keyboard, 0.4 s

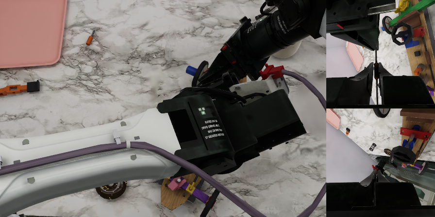R 56 510 292, -61 79 4, 61 51 -60, 3. L 26 505 254, 3 58 81, 48 70 -53, 10. Camera 697, -5 91 41, 100 5 0

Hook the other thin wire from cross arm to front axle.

R> w1 z15 L> x10
